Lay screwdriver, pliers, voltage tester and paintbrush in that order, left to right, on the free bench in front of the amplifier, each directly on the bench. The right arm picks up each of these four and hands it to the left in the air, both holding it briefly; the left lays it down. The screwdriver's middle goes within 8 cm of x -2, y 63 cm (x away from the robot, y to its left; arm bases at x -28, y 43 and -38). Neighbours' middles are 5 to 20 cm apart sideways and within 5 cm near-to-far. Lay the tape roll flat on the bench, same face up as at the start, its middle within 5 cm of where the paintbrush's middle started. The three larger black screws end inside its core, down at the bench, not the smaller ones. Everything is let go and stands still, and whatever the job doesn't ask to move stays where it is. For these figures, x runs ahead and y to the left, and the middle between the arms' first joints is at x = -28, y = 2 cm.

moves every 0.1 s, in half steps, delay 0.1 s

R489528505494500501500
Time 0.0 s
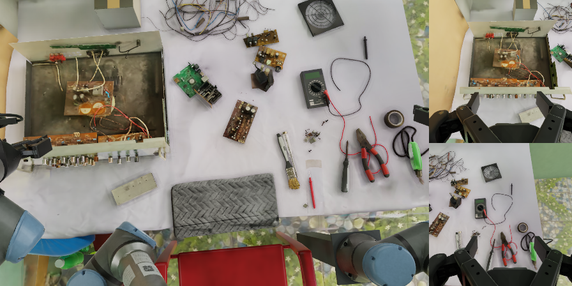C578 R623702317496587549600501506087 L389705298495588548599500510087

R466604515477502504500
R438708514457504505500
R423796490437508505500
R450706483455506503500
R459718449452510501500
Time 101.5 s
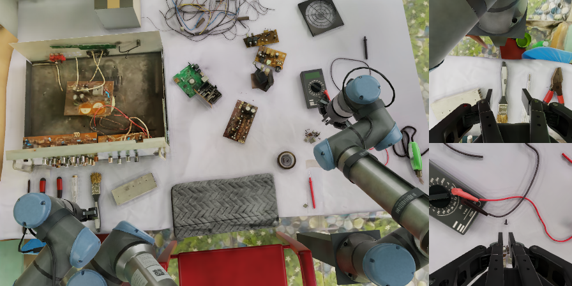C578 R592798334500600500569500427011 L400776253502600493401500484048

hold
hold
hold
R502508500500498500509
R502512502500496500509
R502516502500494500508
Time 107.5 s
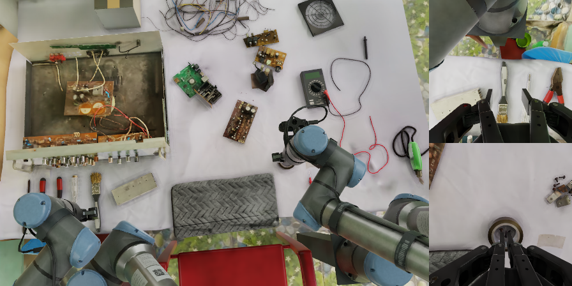C578 R557800301500600500599500512006 L400776253502600493401500484048

R502508498
R502508500
R500506500
R500506500
R500506500
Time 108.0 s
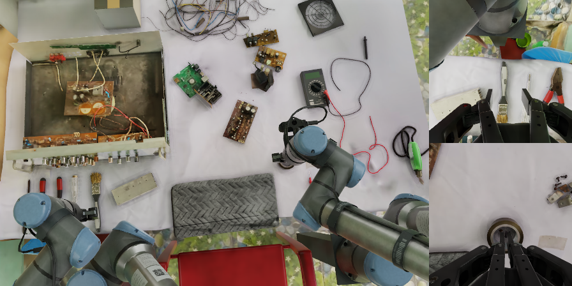C578 R558801301500600500599500512006 L400776253502600493401500484048

R500508498
R500508498
R500508498
R500506500
R502506498
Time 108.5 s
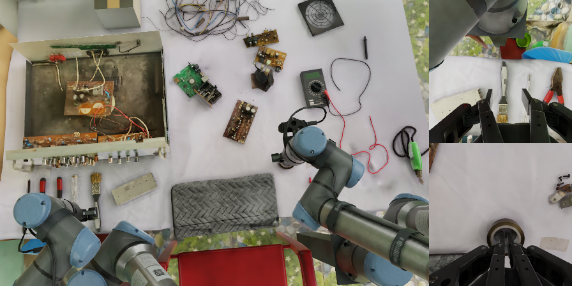C578 R558803301500600500599500512006 L400776253502600493401500484048

R502506498
R502506498
R500504500
hold
hold
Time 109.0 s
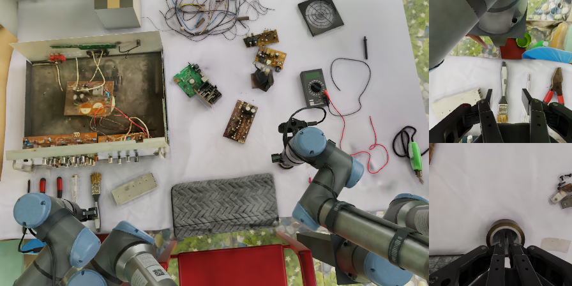C578 R558804301500600500599500512006 L400776253502600493401500484048

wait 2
R500500500500500500514
R500500500500500500505
R500482500500500500505
R500464500500500500495
R500468500
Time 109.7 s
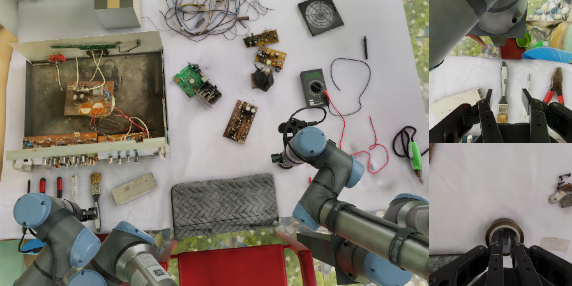C578 R558802300500600499599500512011 L400776253502600493401500484048

R500486500
hold
hold
R502468480500500500540
R504438460500500500540
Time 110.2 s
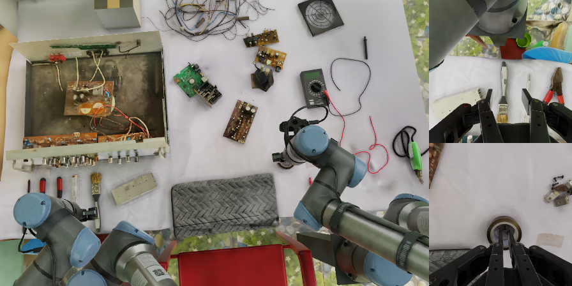C578 R558799300500600500599500512011 L400776253502600493401500484048

R507416438502500500540
R507420430500500500540
R506438440500500500534
R505456456500500500521
R500478480502500500509
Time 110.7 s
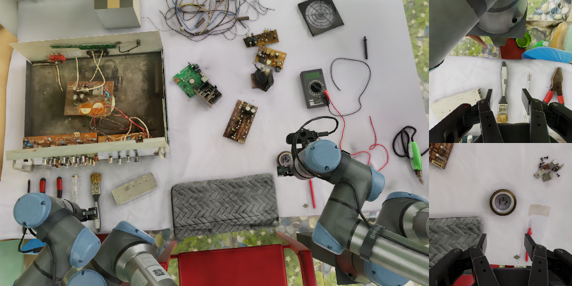C578 R559783287500600500599500512066 L400776253502600493401500484048

R501490492
hold
hold
hold
hold
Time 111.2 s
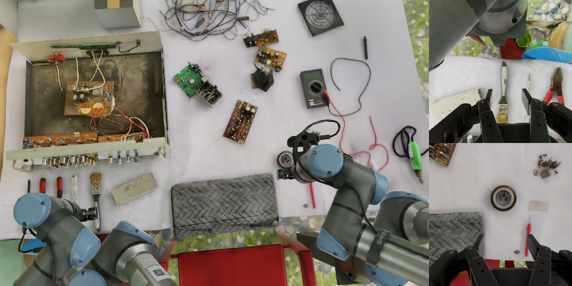C578 R559781286500600500599500512070 L400776253502600493401500484048

hold
hold
hold
hold
hold
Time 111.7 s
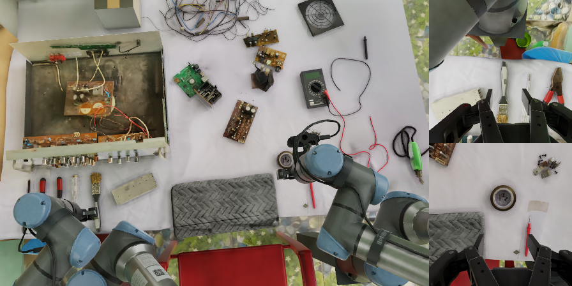C578 R560781286500600500599500512070 L400776253502600493401500484048

hold
hold
hold
hold
hold
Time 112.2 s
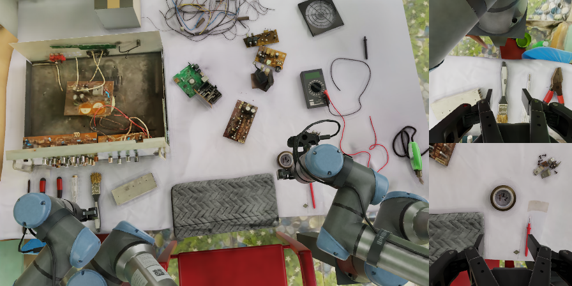C578 R560781286500600500599500512070 L400776253502600493401500484048

done
